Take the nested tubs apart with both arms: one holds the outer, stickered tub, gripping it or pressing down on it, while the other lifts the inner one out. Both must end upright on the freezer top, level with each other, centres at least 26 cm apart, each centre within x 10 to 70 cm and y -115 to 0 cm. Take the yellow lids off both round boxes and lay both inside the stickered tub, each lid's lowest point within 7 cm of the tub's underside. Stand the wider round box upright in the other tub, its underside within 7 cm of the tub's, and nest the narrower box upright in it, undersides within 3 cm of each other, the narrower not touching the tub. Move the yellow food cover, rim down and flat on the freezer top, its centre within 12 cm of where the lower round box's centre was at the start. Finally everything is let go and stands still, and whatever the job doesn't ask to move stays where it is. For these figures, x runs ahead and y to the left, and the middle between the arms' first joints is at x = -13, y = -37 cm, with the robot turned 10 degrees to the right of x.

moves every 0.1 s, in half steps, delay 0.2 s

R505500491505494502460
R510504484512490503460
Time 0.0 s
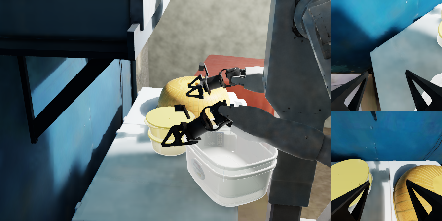C525 R521675680408536513514500599089e679662653 L499674558421560512546544577089e645667528

R519508474521482508460
R529514467527478510473 Le506506537
R534518464530474508489 Le508506545
R535520466529474506500
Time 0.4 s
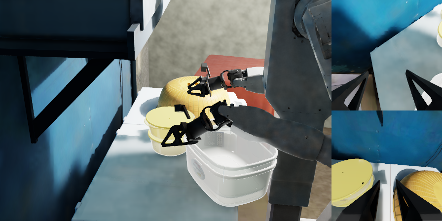C525 R523674675404528508505488599030e683660658 L499674558421560513547545577089e645667529

R535516471528474509500 L500500504
R535516471527474512500 Le505504535
R537518470527474512500 Le506504546
R539520471527474510500
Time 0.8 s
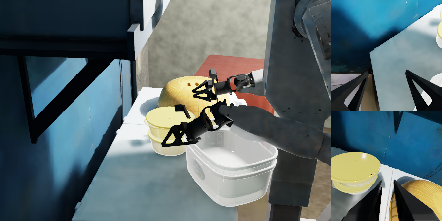C525 R528675668402519495489468594027e690654670 L499674558421560512546545577089e646668534

R541518474527472510500 L501500506502500499491
R539518475527472512500 L499500498500502500491
R540520477527474512500 L499500498498500501485e503502540
R540520477526474512500 L500500496498500501490e504502547
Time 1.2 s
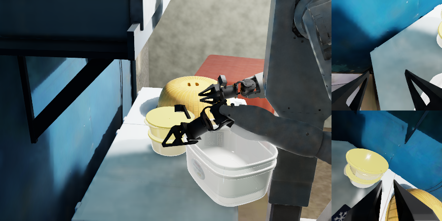C525 R535677662403512480476449583027e695649680 L499674558421560513546543578080e647668539

R543520478524472513500 L501500502502498499485
R541520479524472513500 L501502506502502499491
R539520480526472512500e500470562 L498500496498500501486
R541518479524472513500e497472561 L501500497497500499491
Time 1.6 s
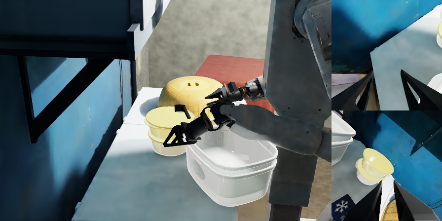C525 R542679658407506463469432567027e696644690 L499674558421560512545544578060e647668543

R540518482524470513500 L501500497500500500485e503500525
R538518482524472513500 L499500498500500500490e501500526
R536518479523472511500 L511496510503506497495
R537518476521470512500 L523492525505514491500
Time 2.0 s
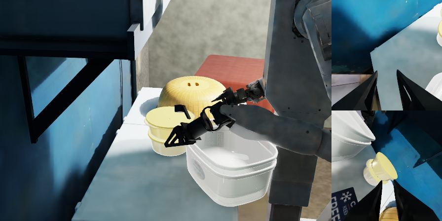C525 R549681653415504447466419547027e695640700 L499674557421560511545545578040e647668543

R535516480522470514500 L535484532507522486500
R531516481524472513500e477482550 L543482542508530483500
R528512478522472514500e471482555 L544478548508534483500e489500472
R525512477523470516500 L539476546508532483500e482504484
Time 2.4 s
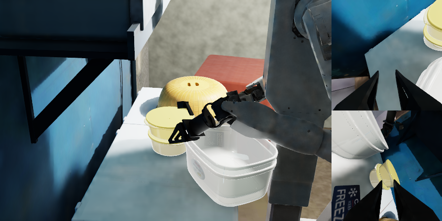C525 R556684648427506432467410527027e692637708 L505672565430566527560535572040e646668540

R520512477525470515500 L529474548510530484500
R519510474522470514500 L523472549512530483500
R517506470522470514500e455488554 L519478542509530482500e448510482
R513506472522470514500e449486557 L515482537509530482500e444512497
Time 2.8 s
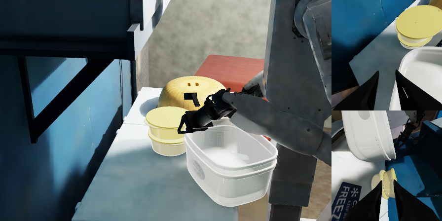C525 R561686642442511419474404505027e686635717 L514668576449571547580519557040e641669534

R507506477525470517500 L508492532510528480500
R500500476521474517500 L505500524508524479500
R501498478511482510500 L500502509503514488500
R502502479506490504500e470498521 L498508501501508493500
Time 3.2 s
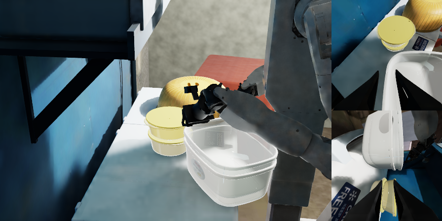C525 R563688637458520412485402485027e679634724 L517666584471573562592502540040e631670530

R497506484506494504500e472498520 L503514501503506492500
R497506488508494503500 L503516503503506492500
R490502493506496504500 L501512502500506496500
R496502486503494503500 L503510501500506496500
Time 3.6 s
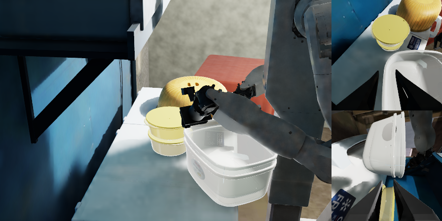C525 R564689632463522410488403481027e674635726 L517668584478574564593497536040e627671527

R500506485503494503500e481504507 L503510501502506495500
R498506486505496502500e480502509 L501512502502506495500
R496504495 L500508500e492496482
R495502504 Le494496483
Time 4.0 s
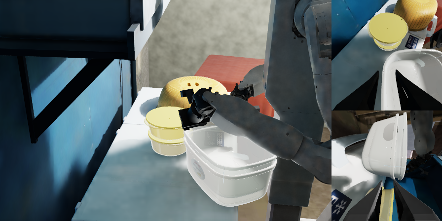C525 R564689628466523409490403479027e671636727 L518670585483574566594493533040e625670526

L500502496
hold
hold
hold
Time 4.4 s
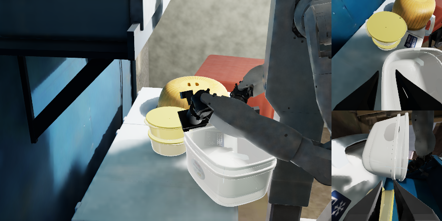C525 R563689628466524409490403478027e670636727 L518671585484574566595493531040e624670524

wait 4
L491522500
L482544499
L487556500499498498500
L496554502
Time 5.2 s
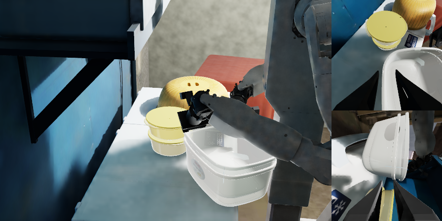C525 R563689629466524409490403478027e670636727 L516675584484574565595493531040e625670525

Re491496509 L501530502500500500460
Re491496509 L503512503502500499460
L501502502502500499476
L498500501500500500486
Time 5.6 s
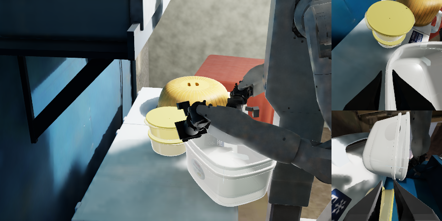C525 R563690629466525410491403477027e670635728 L516681584484574565594492532015e626671527

L498500501501500502486
L498500501501500502486
hold
hold
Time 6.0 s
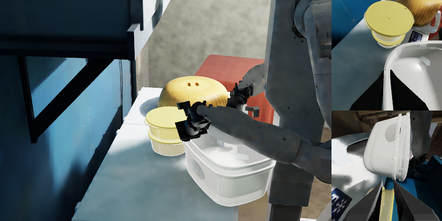C525 R563690629466525410491403477027e669635728 L516681584484574565594492532015e627671527

L494500501500504500490
L489500501500508500490
L480500500500514500490
L475500498498518501490e444492455
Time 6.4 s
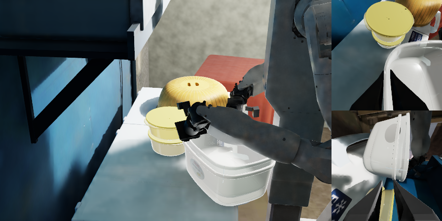C525 R563690629466525409490403477027e669635728 L515682585485573566595492530014e624670526

R491500480 L470500496498520501490e435488446
R482498460 L467500491496520502490
R476496452e477536475 L469500490496518502490
R475492456e477530480 L472500493498514501490e447484456
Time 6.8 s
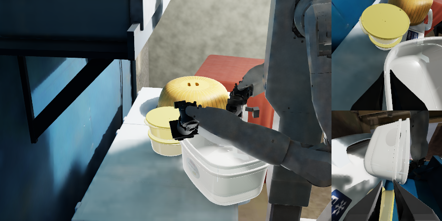C525 R562690626466526410490403476027e668637727 L511681586495573568598492516013e615669519

R479494470 L480500496498512501490e452480449
R483496488 L487500491496508502490
R490498487 L488500488496506500490
R493502485 L490500493498506501490
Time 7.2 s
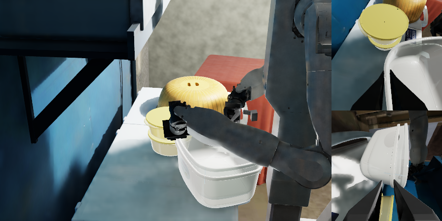C525 R558689619466525409491403477027e665642723 L507681586500573568599492508013e606667513

R492500482 L489500496498506501490e472482464
R491500485 L492500497500508500490e471478456
R491500486 L490498489497508499490
R493500485 L488500488496506500490
